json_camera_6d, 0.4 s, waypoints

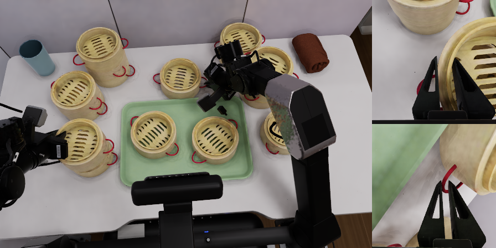R 72 -131 936, -48 -3 88, -63 -68 -37, 7. L -334 31 782, 17 -38 91, 98 19 -10, 16. Camera 832, -2 -41 -91
{"right": {"position": [0.072, -0.131, 0.936], "rotation": [-0.610, 0.730, -0.308, -0.631, -0.682, -0.370], "gripper": 0.007}, "left": {"position": [-0.334, 0.031, 0.782], "rotation": [0.138, -0.904, -0.405, 0.976, 0.194, -0.100], "gripper": 0.016}}

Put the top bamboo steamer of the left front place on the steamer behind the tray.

{"right": {"position": [0.072, -0.131, 0.936], "rotation": [-0.610, 0.731, -0.308, -0.630, -0.682, -0.371], "gripper": 0.000}, "left": {"position": [-0.217, -0.075, 0.789], "rotation": [0.146, -0.874, -0.463, 0.969, 0.221, -0.114], "gripper": 0.000}}
